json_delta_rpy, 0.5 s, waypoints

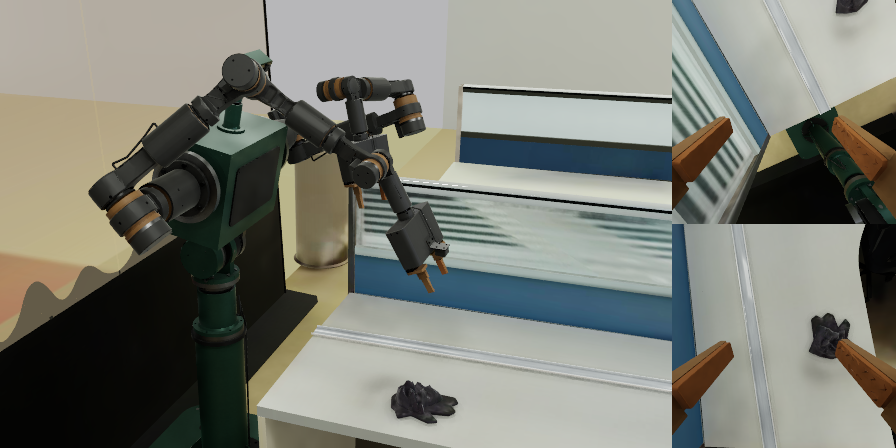R 616 -146 253, 45 7 -89, -13 -98 -14, 72. L 394 99 328, 24 -8 -97, -45 -89 -4, 72. Base. Camera 951 -1670 939, -33 88 -34, 94 35 0

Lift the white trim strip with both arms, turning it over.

{"right": {"position": {"x": 35.7, "y": 100.2, "z": -87.6}, "rotation": {"roll": -9.9, "pitch": 10.0, "yaw": 9.2}}, "left": {"position": {"x": -22.0, "y": -73.3, "z": -114.8}, "rotation": {"roll": 0.9, "pitch": 5.1, "yaw": 12.1}}, "base": {"forward": -0.2, "left": 0.1, "turn_left": 0.0}}
